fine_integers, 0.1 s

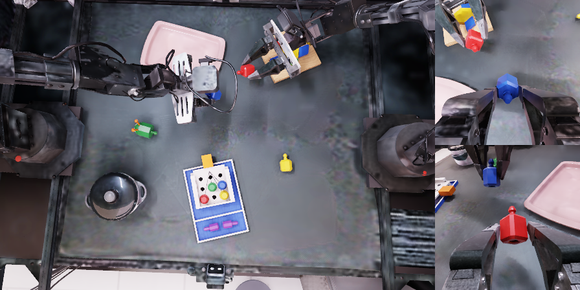R 197 -66 64, -44 87 -24, 90 42 -14, 31. L 121 30 80, 16 -64 -75, -99 -11 -12, 26. Camera -104 4 708, 15 1 -99, 4 -100 0
19748,-6585,6441,-10881,-15180,-6724,3125,12150,2977,7969,19133,-17960,8411,2569

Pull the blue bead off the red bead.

19675,-6544,6495,-10895,-15171,-6722,2291,11351,1999,7845,19801,-19112,6407,1528
